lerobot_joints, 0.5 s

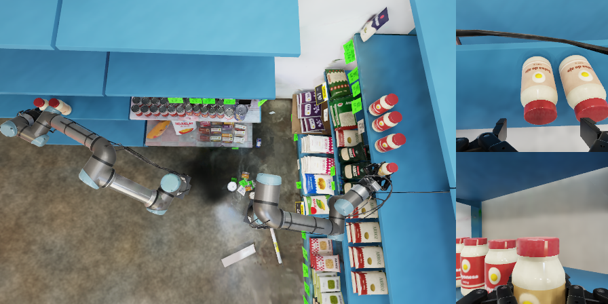R joints 10 -100 112 -193 -42 -180, 412 -729 523, 85 -53 0, -53 -85 0, 52. L joints 171 -40 42 -114 -126 56, 164 1180 189, 63 21 -75, -31 95 0, 87. Camera -18 -3 1656, 21 2 -98, 33 -94 5
{"right_j1.pos": 9.9, "right_j2.pos": -99.6, "right_j3.pos": 112.4, "right_j4.pos": -193.0, "right_j5.pos": -41.9, "right_j6.pos": -179.6, "right_grip.pos": 59, "left_j1.pos": 171.1, "left_j2.pos": -39.9, "left_j3.pos": 41.6, "left_j4.pos": -113.5, "left_j5.pos": -126.1, "left_j6.pos": 56.1, "left_grip.pos": 99}

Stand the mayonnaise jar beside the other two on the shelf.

{"right_j1.pos": 8.9, "right_j2.pos": -100.9, "right_j3.pos": 112.5, "right_j4.pos": -192.1, "right_j5.pos": -41.0, "right_j6.pos": -179.6, "right_grip.pos": 13, "left_j1.pos": 171.1, "left_j2.pos": -39.9, "left_j3.pos": 41.6, "left_j4.pos": -113.5, "left_j5.pos": -126.1, "left_j6.pos": 56.1, "left_grip.pos": 100}
